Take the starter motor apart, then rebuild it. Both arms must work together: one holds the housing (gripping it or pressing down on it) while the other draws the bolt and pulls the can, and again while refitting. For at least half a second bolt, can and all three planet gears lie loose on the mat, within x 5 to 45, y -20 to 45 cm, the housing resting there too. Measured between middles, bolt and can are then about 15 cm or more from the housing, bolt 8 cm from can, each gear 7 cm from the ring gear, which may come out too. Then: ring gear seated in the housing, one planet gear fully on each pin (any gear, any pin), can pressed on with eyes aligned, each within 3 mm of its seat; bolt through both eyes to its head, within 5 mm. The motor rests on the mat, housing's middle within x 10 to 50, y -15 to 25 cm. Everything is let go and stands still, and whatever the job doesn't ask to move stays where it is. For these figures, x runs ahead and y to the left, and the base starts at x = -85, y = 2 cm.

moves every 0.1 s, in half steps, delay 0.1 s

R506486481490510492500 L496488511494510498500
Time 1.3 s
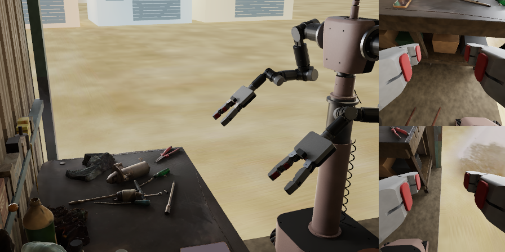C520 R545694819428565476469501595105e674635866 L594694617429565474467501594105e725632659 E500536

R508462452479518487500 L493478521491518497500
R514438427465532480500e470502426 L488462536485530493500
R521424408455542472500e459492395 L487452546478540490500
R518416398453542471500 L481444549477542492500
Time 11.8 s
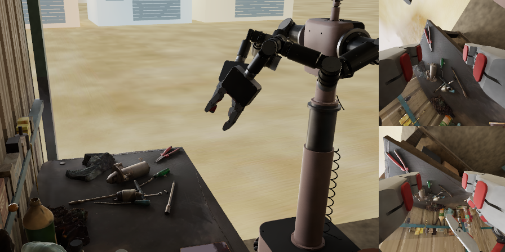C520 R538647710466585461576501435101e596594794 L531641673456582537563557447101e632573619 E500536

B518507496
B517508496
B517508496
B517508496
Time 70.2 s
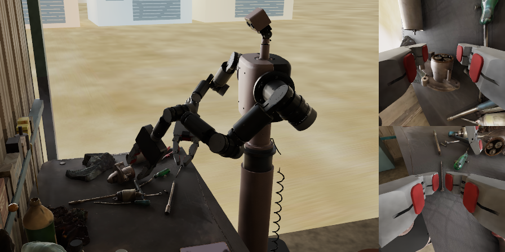C520 R490703688482555419402499521022e532635826 L439700662460579547552562441072e529635581 E500536

R501448510500500500507e501480514
R501446510500500500506e505486512
R499448510500500500506
R499464508
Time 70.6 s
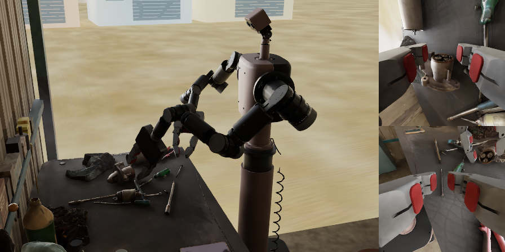C520 R491694690482555419402500521031e532630829 L439700662460579547552562441072e529635581 E500536

R500478504
R500490502e510514499
Re512520497
hold
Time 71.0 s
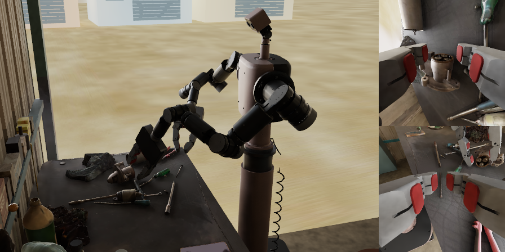C520 R491688691482556419402500521026e532628830 L439700662460579547552562441072e529635581 E500536

R500500500500500500506
R500500500500500500507
hold
hold
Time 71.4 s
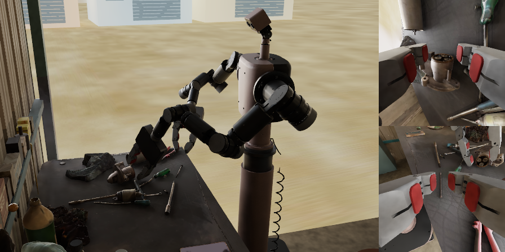C520 R491688691482556419402500521033e532629830 L439700662460579547552562441072e529635581 E500536

hold
hold
hold
R500500500500500500506
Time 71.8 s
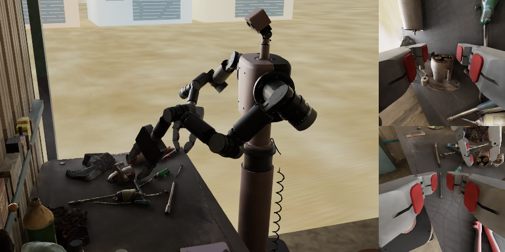C520 R491688691482556419402500521027e532629830 L439700662460579547552562441072e529635581 E500536

hold
hold
hold
hold
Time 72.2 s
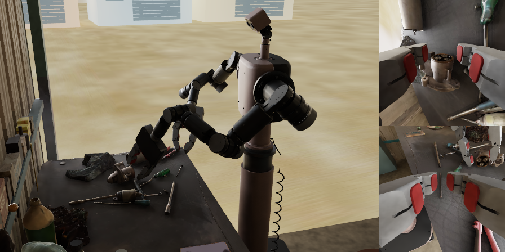C520 R491688691482556419402500521026e532629830 L439700662460579547552562441072e529635581 E500536

R500500500500500500505
R500502500500500500506
hold
hold
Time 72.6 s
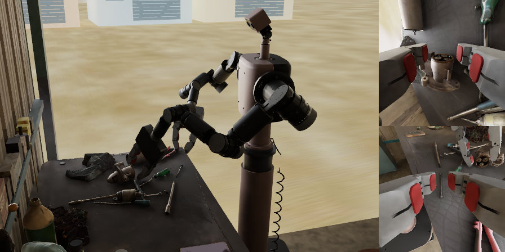C520 R491688691482556419402500521033e532629830 L439700662460579547552562441072e529635581 E500536

hold
hold
hold
R500500500500500500506
